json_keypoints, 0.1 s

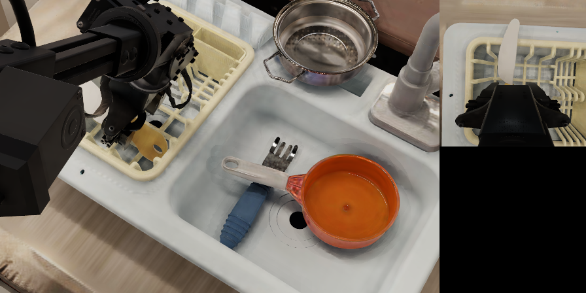R 284 108 70, -2 30 -95, 100 1 -1, 42. Camera 14 -158 622, 44 27 -85, 53 -85 0
{"arm": {"points": [285.6, 71.7, 184.8, 252.8, 107.9, 70.9, 314.4, 108.6, 70.0]}}

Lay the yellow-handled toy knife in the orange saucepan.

{"arm": {"points": [288.4, 77.1, 179.3, 273.5, 112.0, 65.0, 293.5, 112.2, 64.2]}}
